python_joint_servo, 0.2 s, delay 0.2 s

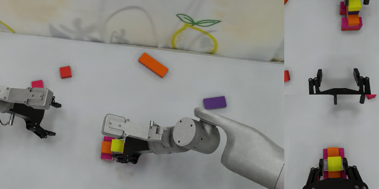R joints 62 33 -95 -96 46 27 24, 346 85 83, 0 67 -74, 100 1 0, 42. L joints -51 60 74 -72 -26 -7 -66, 399 269 70, 0 -61 -79, -100 0 0, 70. Camera 157 5 1023, 33 4 -94, 12 -99 0
right.servo_j([1.088, 0.574, -1.650, -1.667, 0.804, 0.479, 0.421])
right.gripper.move(0.042)
left.servo_j([-0.885, 1.051, 1.287, -1.253, -0.459, -0.119, -1.145])
left.gripper.move(0.070)

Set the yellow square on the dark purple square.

right.servo_j([1.156, 0.759, -1.628, -1.805, 0.816, 0.482, 0.501])
right.gripper.move(0.043)
left.gripper.move(0.071)
